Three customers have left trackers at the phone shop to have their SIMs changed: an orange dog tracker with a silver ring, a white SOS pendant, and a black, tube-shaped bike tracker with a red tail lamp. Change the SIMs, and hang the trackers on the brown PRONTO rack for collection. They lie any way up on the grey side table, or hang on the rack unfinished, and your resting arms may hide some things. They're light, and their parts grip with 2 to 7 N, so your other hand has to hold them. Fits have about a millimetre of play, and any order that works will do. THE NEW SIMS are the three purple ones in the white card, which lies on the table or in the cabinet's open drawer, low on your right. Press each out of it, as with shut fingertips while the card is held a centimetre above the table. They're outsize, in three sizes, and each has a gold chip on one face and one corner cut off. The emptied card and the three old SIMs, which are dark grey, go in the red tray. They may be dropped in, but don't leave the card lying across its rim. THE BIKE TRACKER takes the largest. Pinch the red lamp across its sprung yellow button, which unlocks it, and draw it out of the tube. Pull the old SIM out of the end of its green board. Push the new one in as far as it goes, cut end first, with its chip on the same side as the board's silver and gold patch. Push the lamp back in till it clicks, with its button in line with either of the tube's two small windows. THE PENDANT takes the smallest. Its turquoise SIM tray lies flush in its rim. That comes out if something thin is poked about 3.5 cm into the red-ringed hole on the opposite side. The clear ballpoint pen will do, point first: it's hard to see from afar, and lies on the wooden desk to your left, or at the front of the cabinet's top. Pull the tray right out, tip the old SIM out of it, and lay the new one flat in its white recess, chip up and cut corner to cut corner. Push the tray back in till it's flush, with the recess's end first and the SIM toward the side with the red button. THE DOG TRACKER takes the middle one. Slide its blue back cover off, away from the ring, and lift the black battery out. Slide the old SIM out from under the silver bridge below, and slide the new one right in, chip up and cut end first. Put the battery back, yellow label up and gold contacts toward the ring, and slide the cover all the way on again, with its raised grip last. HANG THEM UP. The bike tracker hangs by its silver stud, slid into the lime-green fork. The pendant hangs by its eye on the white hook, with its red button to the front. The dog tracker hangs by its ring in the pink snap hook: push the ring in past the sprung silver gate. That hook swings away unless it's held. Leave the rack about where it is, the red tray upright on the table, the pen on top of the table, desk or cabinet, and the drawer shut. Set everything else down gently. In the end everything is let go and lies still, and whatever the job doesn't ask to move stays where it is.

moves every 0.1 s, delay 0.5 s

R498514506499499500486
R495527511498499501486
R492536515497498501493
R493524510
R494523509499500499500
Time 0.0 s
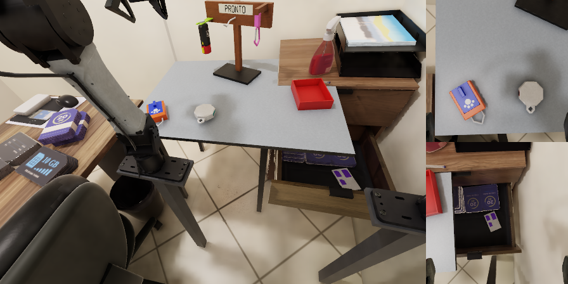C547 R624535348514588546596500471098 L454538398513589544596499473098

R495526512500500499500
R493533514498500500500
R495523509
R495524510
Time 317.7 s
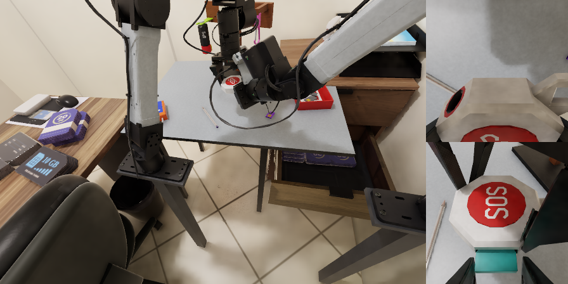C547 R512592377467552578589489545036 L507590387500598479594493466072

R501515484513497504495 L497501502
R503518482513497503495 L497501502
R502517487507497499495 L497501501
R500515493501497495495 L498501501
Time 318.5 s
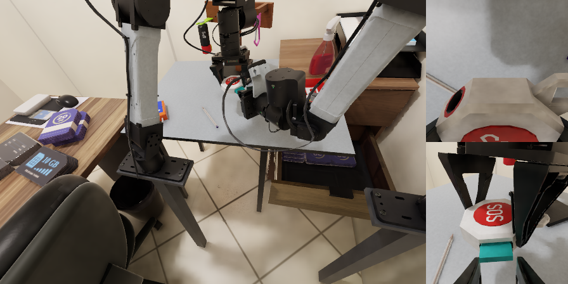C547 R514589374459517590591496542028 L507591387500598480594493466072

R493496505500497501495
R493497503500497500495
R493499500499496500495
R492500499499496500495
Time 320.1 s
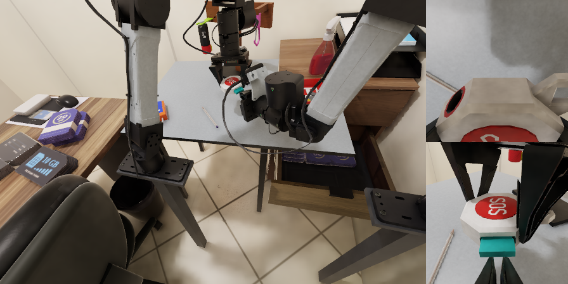C547 R512590375456517588589494545007 L506591387499598480594494466072

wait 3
R498498504
R496498507501501500500
R496498509
R498503506
R499507506
R499509508 L501499498
R498510509499501497500 L501499498
R498513508498501496500 L501499498
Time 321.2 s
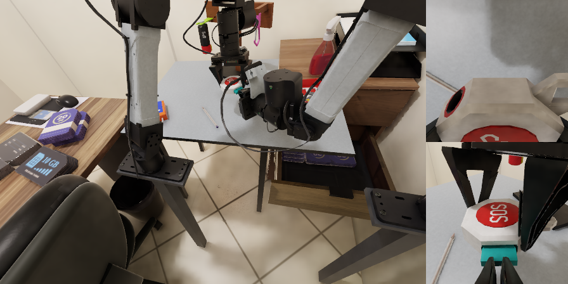C547 R511589376456516588589494545007 L506591388499598480594494466072

R499513504498500497500 L502499499
R501513502499500497500 L502500499
R502513501499500497500 L502499499
R502513501499500497500
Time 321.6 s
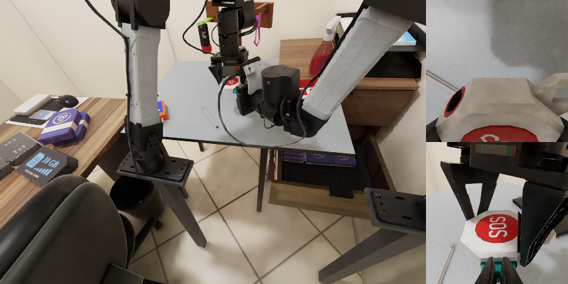C547 R510587378457514589590495544007 L506591388499598480594495466072

R502513501499500497500
R502513501499500497500
R502513501498500497500
R502512500498500497500
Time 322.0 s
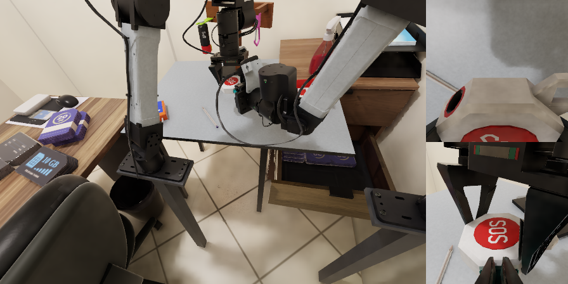C547 R509587379457515589590495544007 L506591388498598480594495466072

R502511500498500498500 L501499498
R502511499498501498500 L502499498
R502510499498501498500 L502499497
R503510499498501497500 L502499497
R502510498498500498500 L502499497
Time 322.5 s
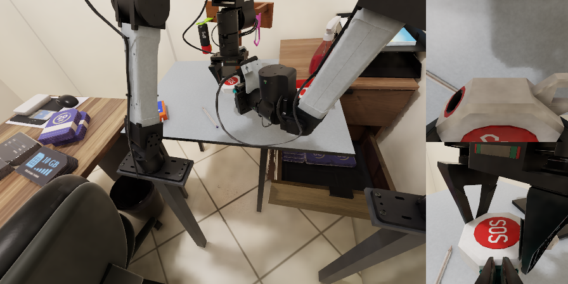C547 R509587380457514589590494544007 L505591388498598481594496466072

R502509498498500498500 L502499497
R502509498498500498500 L502499497
R502509498498500498500 L502499497
R503509498498500498500 L502499497
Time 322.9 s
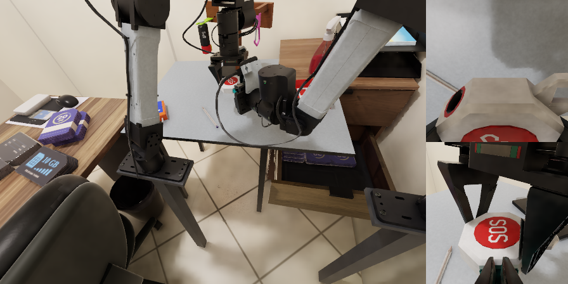C547 R509587380457514589590494544007 L505591389498598482594496466072

R503509499498500498500 L502499497
R503509499498501498500 L502499498
R503509499498501498500 L502499498
R503509499498501498500 L502499498
R505508487498499498500 L502499498
R506508478499499499500 L502499498
R508508471499498499500 L501499498
R508509470498498498500
R505509471498498497500 L496500505504501503490
R503509482498499497500 L495500506504501503490
R500501493 L496500507505501503490
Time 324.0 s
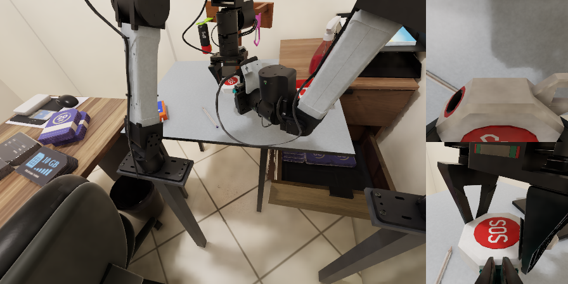C547 R510587379457512589590495544007 L506591388500598480594493467072

R497490501502501503500 L495500507505501503490
R497488503502501503500 L495500507505501503490
R495486505502500503500 L496500506504501502490
R494483507503500504500 L498500505503501501490
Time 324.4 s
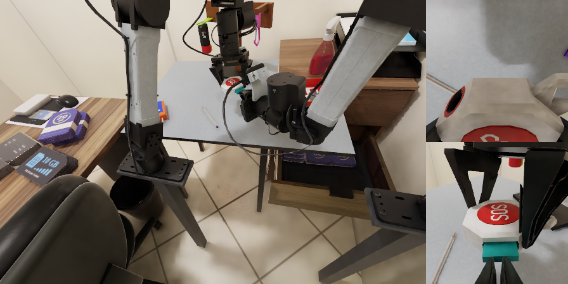C547 R513591374456516588589493546007 L507591386502597477594490468072

R494480508504500505500 L499500503
R493479506504500506500
R493479503504500505500
R492478502504500506500
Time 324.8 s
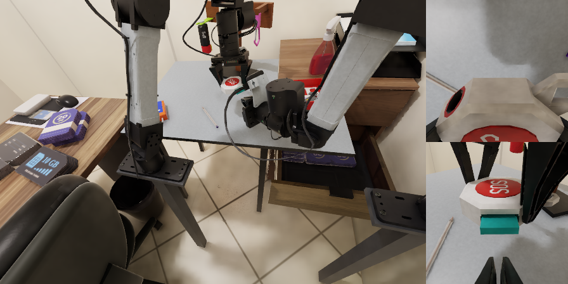C547 R513595373457520588588491546007 L506591387501597478594492467072

R492478502504499506500
R492478502504499506500
R493480501504499505500
R495482500504500505500
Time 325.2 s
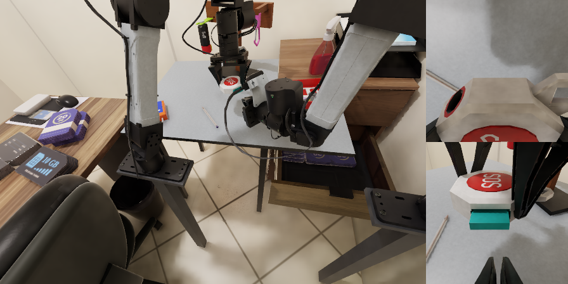C547 R514596374458521588589490545007 L506591387499598479594494467072

R496484500503500504500
R497488500502500503500
R498490500
R499494500
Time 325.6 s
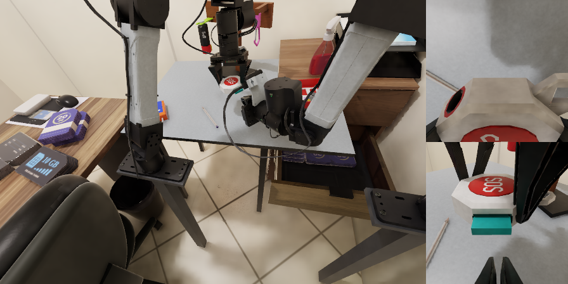C547 R513595375458520588589491545007 L506591388499598480594494466072

R500497500
hold
hold
hold
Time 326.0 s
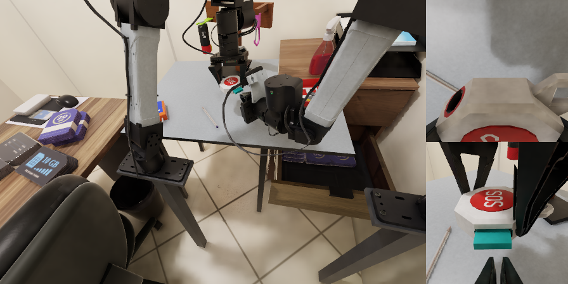C547 R513592375457517589589492545007 L506591388499598480594494466072

R497499503
R495499506
R494499507
R497503505
R497504505498500498500
R496503506
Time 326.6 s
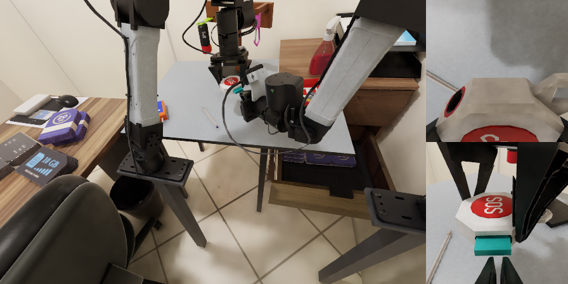C547 R512591376457516589589493544007 L506591388499598480594494466072

R494502507 L501500498
R495501507 L501500498
R497503505 L501500498
R499506503
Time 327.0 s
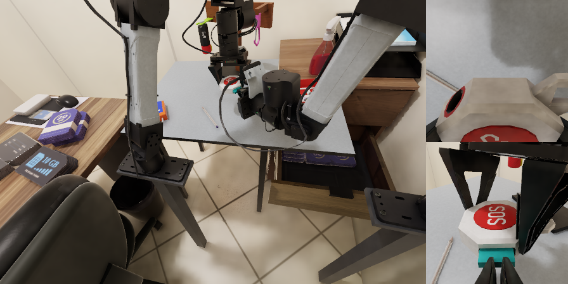C547 R511589377457515589589493544007 L505591388498598481594495466072

R500507503 L501500498
R500507503 L501500498
R500507503
R500507503
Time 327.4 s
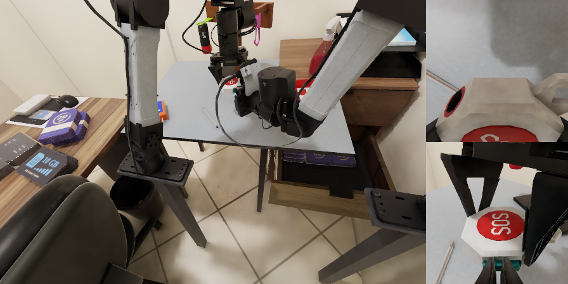C547 R509588379457515589589493544007 L505591388499598481594495466072

R501507502
R501507502
R501507502
R501507502
R501506501
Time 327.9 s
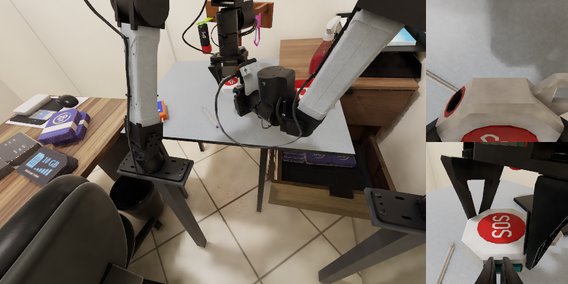C547 R508588379457515589589493544007 L506591388499598480594494466072

R501506500
R501506500 L501499498
R501505500 L501499499
R501504500 L502499498
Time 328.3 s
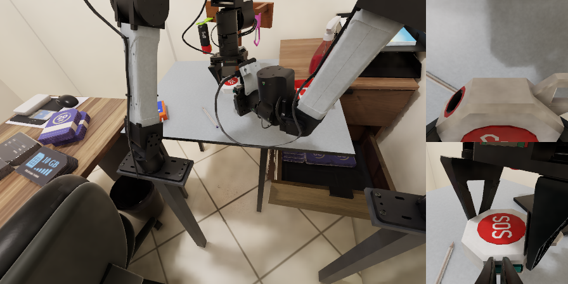C547 R508588379457516589589493544007 L506591388499598480594494466072

R502503500 L502499498
R502502500 L502499498
R501503500 L502499498
R501502500 L502499498
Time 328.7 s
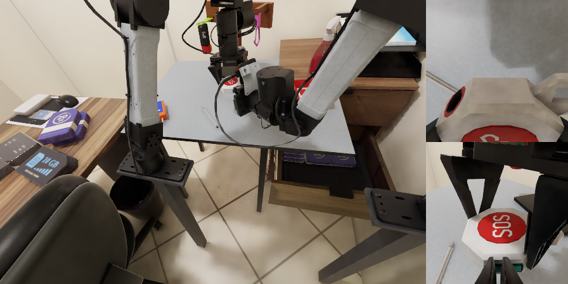C547 R508589379457516589589493545007 L505591389499598481594494466072

R502502500 L502499498
R501502500 L502499498
R501502500 L502499498
R501502500 L502499499
R501502500 L502499499
R501502500 L502499499
R506500489 L501499499
R509499480501500500500 L502499499
R511498474501500501500
R508488475503500503500 L498500506503500502490
R504481478504500504500 L494501510505500504490
R499478486505500505500 L492501512506500504490
R497478493504500505500 L492501511506500504490
R496481498504500504500 L493501510505500504490
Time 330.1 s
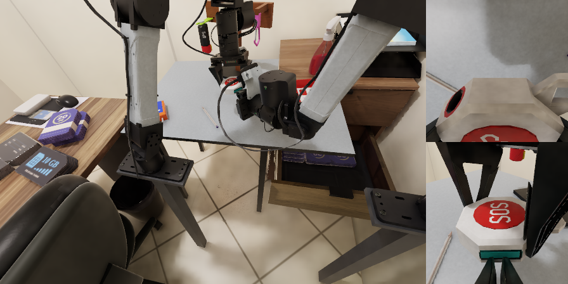C547 R511592377457519588589492545007 L507591386502597477594491467072

R496483500503499504500 L495501508504500503490
R495484502503499504500 L497501506
R493485503502499503500 L499501503
R493486503502499503500
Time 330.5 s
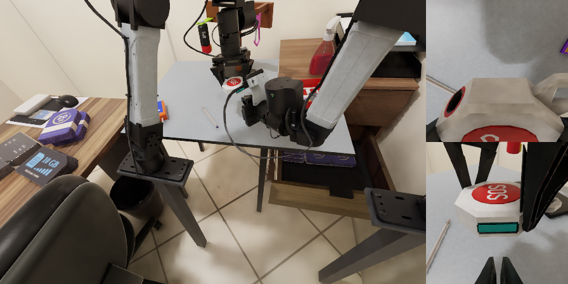C547 R514594374458520589589491544007 L508590386502597476594490466072

R494485502503499504500
R494485500503498504500
R494486499503498504500
R493485499503499504500
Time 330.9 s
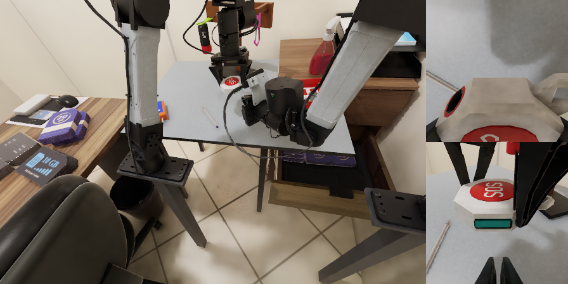C547 R514594374458520589589491544007 L506591387499598480594494465072

R493485499503499504500
R494486499503499504500
R495488498502499503500
R496491498
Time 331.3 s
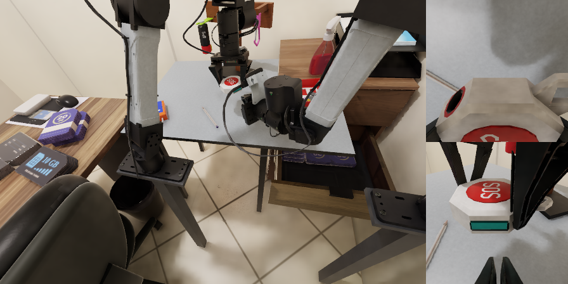C547 R514594375459520589589491544007 L506591387498598480594494465072

R497492499
R498492499
R498493499
R499495499
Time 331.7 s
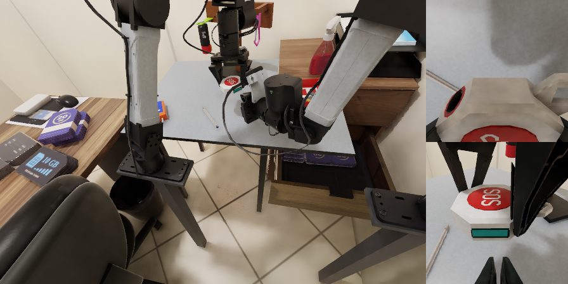C547 R513593376458518589590492544007 L506591387498598480594494465072

R499497499
R499500498
hold
R499501499
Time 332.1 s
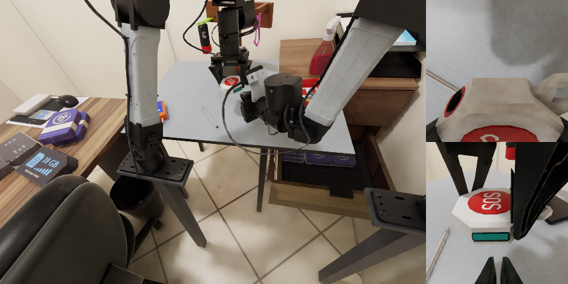C547 R513592376458517589590493544007 L506591387498598480594494465072

hold
hold
hold
hold
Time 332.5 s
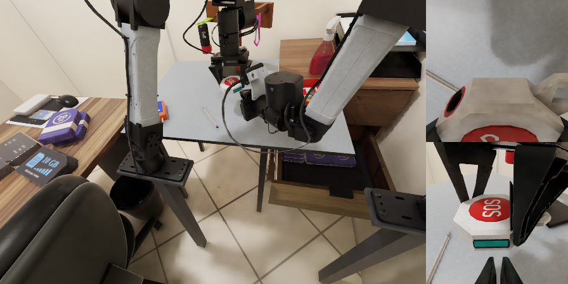C547 R513590376458516589590493544007 L506591387498598480594494465072

R498499503
R496499506
R494497508
R495498508
